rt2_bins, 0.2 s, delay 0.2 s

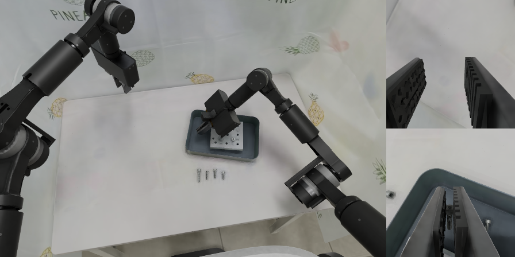R 554 -74 89, -14 68 -72, 99 12 -8, 6. L 659 159 260, 0 0 -100, -76 -65 0, 30. Camera 73 37 943, 50 -9 -86, -17 -99 0

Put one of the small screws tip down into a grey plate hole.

0 116 113 133 178 128 131 246 128 128 128 128 128 128 162
